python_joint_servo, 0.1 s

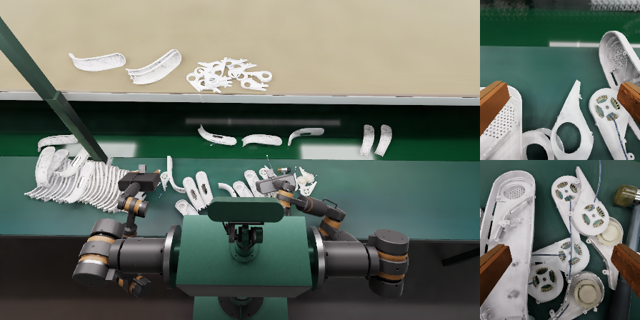R joints 132 -98 24 113 13 -118 -120, 379 -111 81, 49 13 -86, 27 -96 0, 67. L joints -76 -87 118 -151 23 87 -17, 425 423 75, 78 -2 -62, -1 -100 2, 72. Camera -169 13 1187, 51 0 -86, 1 -100 1
right.servo_j([2.306, -1.714, 0.424, 1.976, 0.224, -2.066, -2.101])
right.gripper.move(0.067)
left.servo_j([-1.323, -1.515, 2.056, -2.631, 0.399, 1.522, -0.290])
left.gripper.move(0.072)

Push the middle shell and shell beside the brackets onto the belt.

right.servo_j([2.292, -1.800, 0.366, 1.939, 0.194, -2.074, -2.086])
